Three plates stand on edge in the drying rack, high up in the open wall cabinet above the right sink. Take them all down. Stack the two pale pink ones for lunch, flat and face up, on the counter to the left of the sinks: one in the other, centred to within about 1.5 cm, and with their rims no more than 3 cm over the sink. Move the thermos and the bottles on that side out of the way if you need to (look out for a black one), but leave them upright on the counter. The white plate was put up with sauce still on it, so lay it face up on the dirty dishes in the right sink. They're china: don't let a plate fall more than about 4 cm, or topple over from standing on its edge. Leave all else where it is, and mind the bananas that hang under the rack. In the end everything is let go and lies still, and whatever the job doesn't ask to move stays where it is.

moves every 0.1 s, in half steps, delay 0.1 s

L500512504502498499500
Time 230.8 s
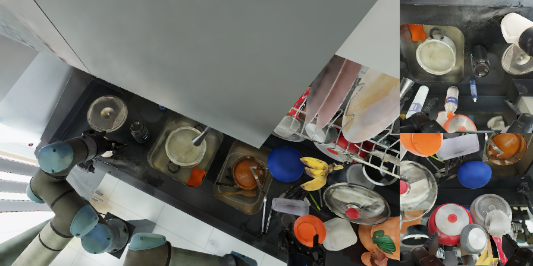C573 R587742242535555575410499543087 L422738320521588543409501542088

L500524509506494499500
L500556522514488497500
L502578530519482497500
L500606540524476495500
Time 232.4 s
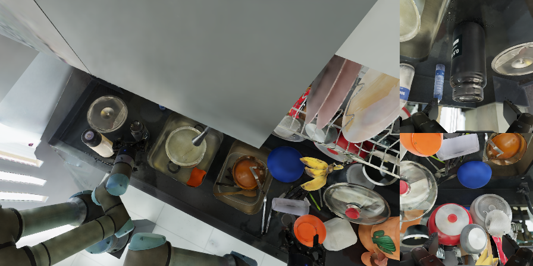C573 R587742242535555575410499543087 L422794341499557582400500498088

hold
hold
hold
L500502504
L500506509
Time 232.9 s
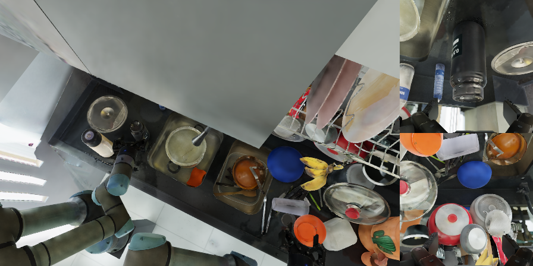C573 R587742242535555575410499543087 L422795341499557582400500498088

L500514522
L502520530
L501528542
L500532547
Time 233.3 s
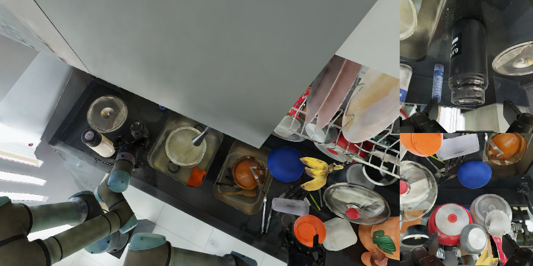C573 R587742242535555575410499543087 L422799347499557582400500498088

L500530547
L501528539
L502518526499500498460
L500512518500500500460
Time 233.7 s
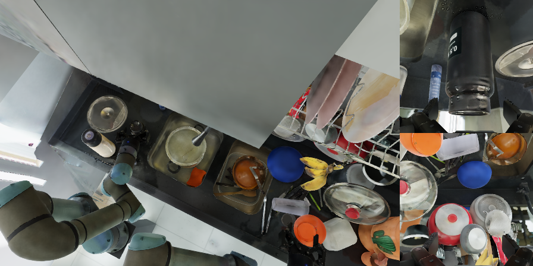C573 R587742242535555575410499543087 L422804354499557582400500498077

L502502508500500500460
L500502504500500500460
L500502500498500501460
L500502500498500501460
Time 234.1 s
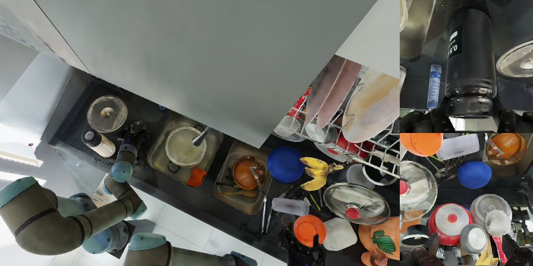C573 R587742242535555575410499543087 L422803354499557582400500498058

L500502500498500501460
hold
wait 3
L502490499
L500480500
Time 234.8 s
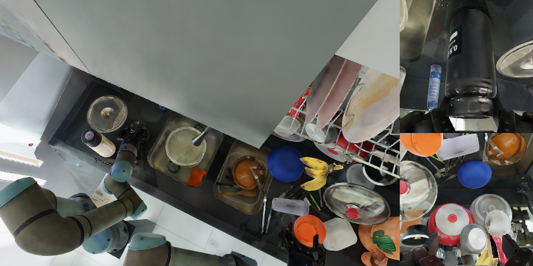C573 R587742242535555575410499543087 L422803354498558582400500498057

L500470527
L499468552502496499490
L496480591502492499490
L495492609500490500490
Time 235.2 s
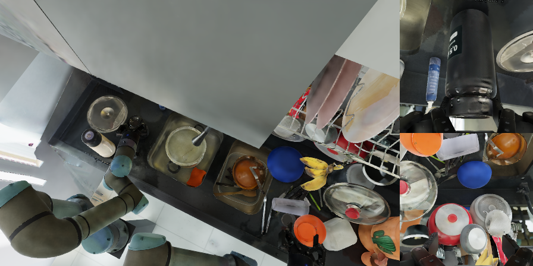C573 R587742242535555575410499543087 L422798362497557582400500496057

L493500626500490500490
L494500623500490500490
L492500624500490500490
L494500623500490500490
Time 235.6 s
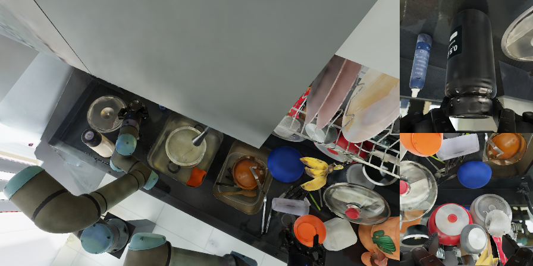C573 R587742242535555575410499543087 L420798385492557581401500490057

L494500623500490500490
L494502623500490500490
L494502614500490500490
L495504607500490500490
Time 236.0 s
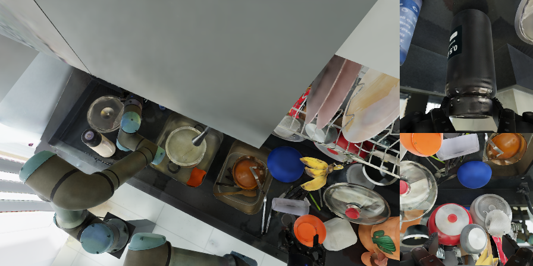C573 R587742242535555575410499543087 L419799408486557581401500483057

L496512578500492500490
L496518555
L498524523
L499522512
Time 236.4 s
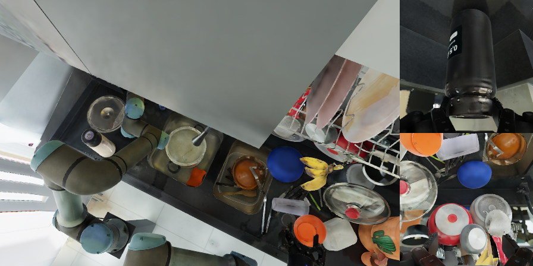C573 R587742242535555575410499543087 L419802419483558580402500480057

L501516502
L500512500
L500506500
hold
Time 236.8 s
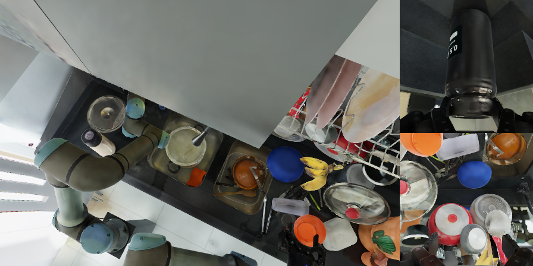C573 R587742242535555575410499543087 L419804420484557580402500480057

hold
hold
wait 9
L500504500498500501530
L500504500498500501530
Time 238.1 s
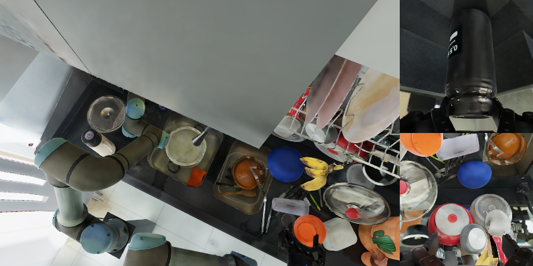C573 R587742242535555575410499543087 L419804420484557580402500480062

L500504500498500501530
L500500500500500500522
L503496492500500500509
L503494483
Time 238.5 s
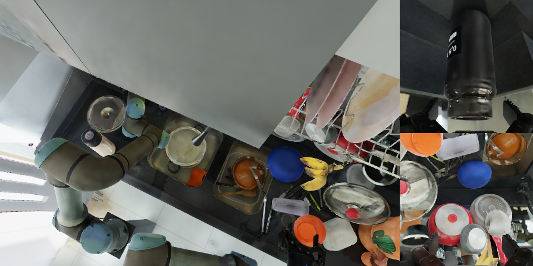C573 R587742242535555575410499543087 L419804419483558580402500480087

L509484460
L512476443
L513466422
L511464412497502499500
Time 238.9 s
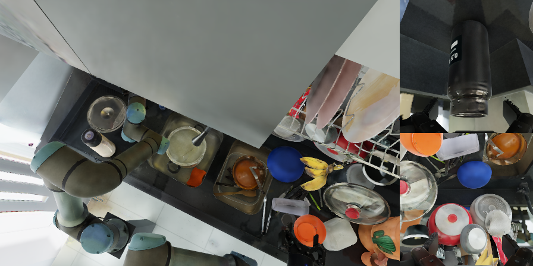C573 R587742242535555575410499543087 L421800408483558580402500480087

L497454412491506500500
L485446418484510499500
L465434428476516501500
L453430432469520500500
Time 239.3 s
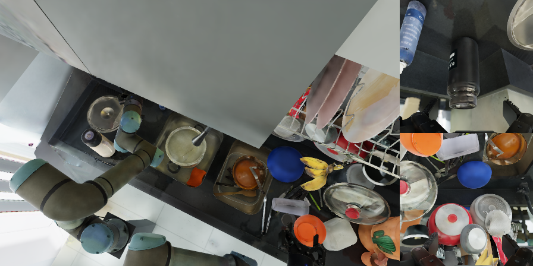C573 R587742242535555575410499543087 L417791393489567573401497488087

L442426435465522501500
L442422437464524500500
L439422439464524500500
L441422438464524500500
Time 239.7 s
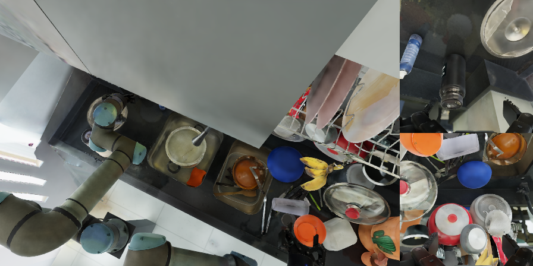C573 R587742242535555575410499543087 L408779382498581558400496502087

L441424438464522500500
L441422438464522500500
L446430444469520500500
L451438450471518501500
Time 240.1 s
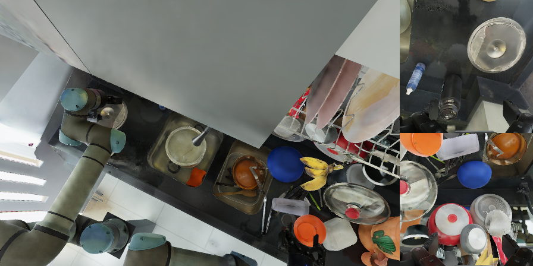C573 R587742242535555575410499543087 L397766371505592538401498517087

L467456465480512501500
L478468477487508500500
L491488491496504500500
L496494495
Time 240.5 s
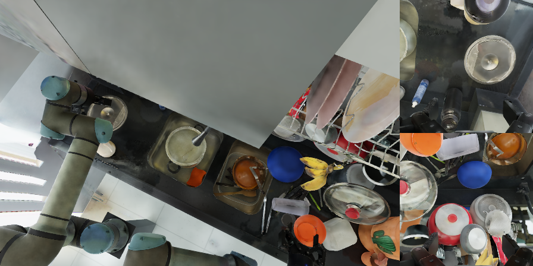C573 R587742242535555575410499543087 L392760366507596528403500523087

hold
hold
hold
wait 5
R490478503496502497500
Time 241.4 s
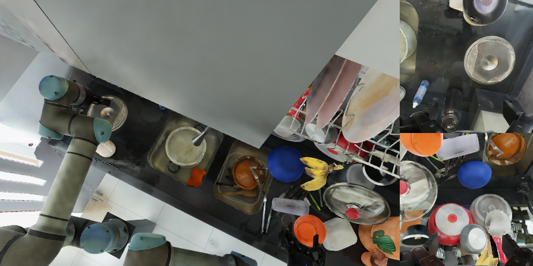C573 R587742242535555575410499543087 L392760366507596529403500523087

R481458507494504496500
R468428511490506494490
R463418511491508491490
R459402511492508488481
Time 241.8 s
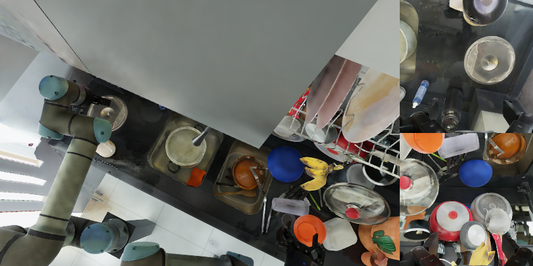C573 R581729243541558571412506547077 L392760366507596529403500523087

R457396512495510489490
R456386515499508489481
R456382515503508488490
R460376518507508488481
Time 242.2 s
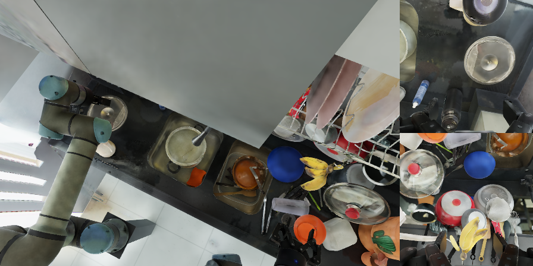C573 R574710246548555568415512551059 L392760366507596529403500523087

R462374523509508487490
R468372531514508489481
R474372537516508488490
R488372553520510490481
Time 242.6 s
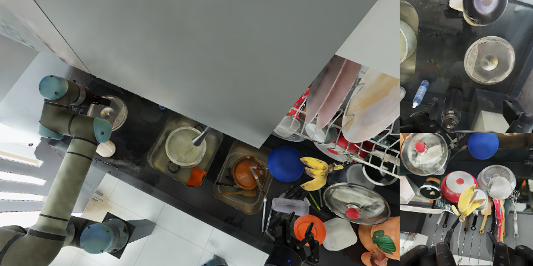C573 R568684252557544570419514557039 L392760366507596529403500523087

R500372564522512489490
R517374576525512492491
R524376577525510492500
R536380578527508496500
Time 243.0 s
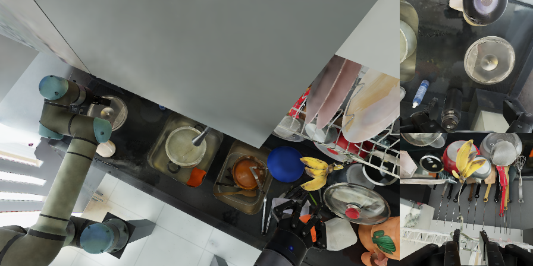C573 R570663263563531571424510564029 L392760366507596529403500523087

R540384576527508496500
R542392573528506498500
R541400569527504496500
R537416558523502498500
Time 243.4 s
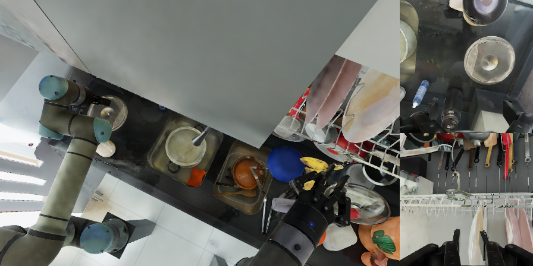C573 R578641278567516573426499568029 L392760366507596529403500523087

R534430550519502497500
R520462528511500499500
R508484512
hold
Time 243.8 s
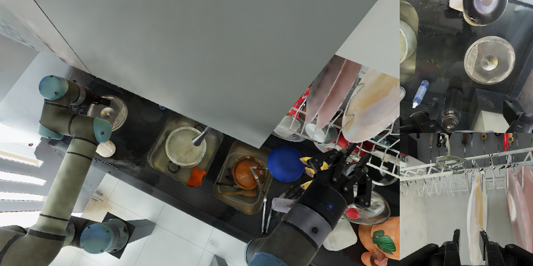C573 R581634283567510573427495568029 L392760366507596529403500523087

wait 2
R506500508
R511500514498500501500
R527500532496500502500
R537500544495500503500
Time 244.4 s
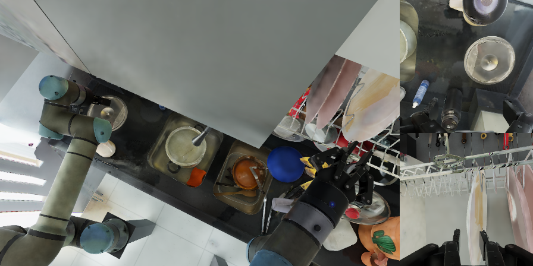C573 R583634285567511573427496568029 L392760366507596529403500523087

R545504551495500503495
R543506548496500502495
R535508541497500499492
R529506537
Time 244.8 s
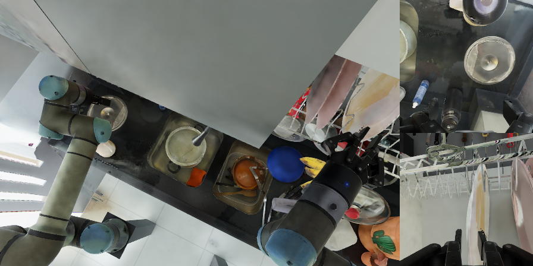C573 R591635294567514573427496568024 L392760366507596529403500523087

R521504530497500495494
R517502525497500495500
R513502522496500493494
R511502523497502495500
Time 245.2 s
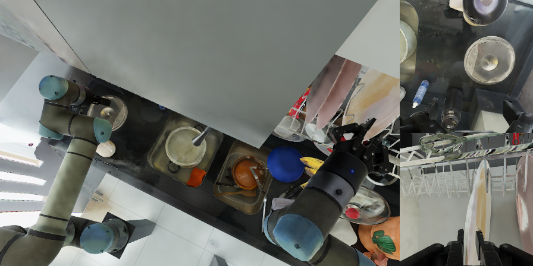C573 R594635299567513573427500568019 L392760366507596529403500523087

R512502521497502495495
R510500520
R509500513498500496484
R505502511499500498486
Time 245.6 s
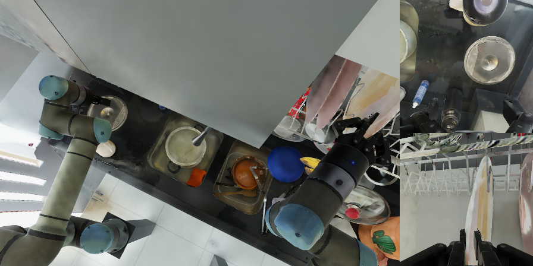C573 R596635303568512572427503569010 L392760366507596529403500523087

R503502505499500498487
R501504506500498500494
R500504504500498500494
R500506504500498500494
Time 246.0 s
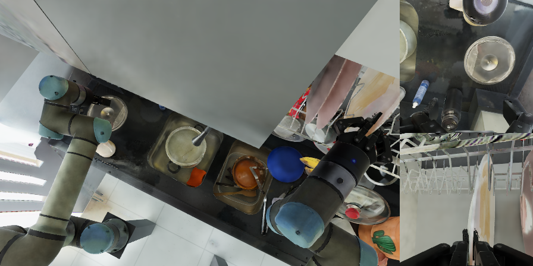C573 R596635303568511572427503569006 L392760366507596529403500523087

R500506504
R500506504
R500504504
R500504504
R500504504
R500504504
R500504504
R500504504
R500504504
R501502502504500498494
R502498499507500496494
